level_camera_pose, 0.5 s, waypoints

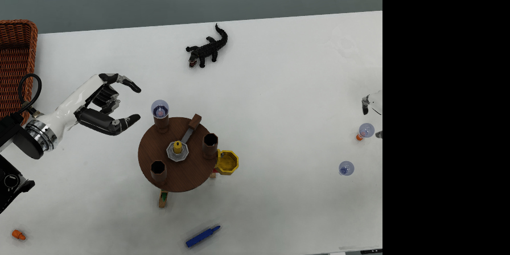R 381 841 348, -35 92 -14, -37 0 93, 45, tips -66 113 169, -73 179 184, -68 118 134, -87 121 123, -107 124 112. L -95 674 315, 99 16 2, -4 8 100, 45, tips 29 109 189, 30 189 199, 38 127 148, 59 132 142, 80 136 135. Camera 931, 0 93 38, 100 0 0
R595710337465592486463500593045t500500500i500500500m500500500r500500500l500500500 L476669329599516502496508600045t500500500i500500500m500500500r500500500l500500500

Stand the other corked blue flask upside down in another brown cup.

R596720337464592486463500593051 L476669329599516502496508600052t500501500
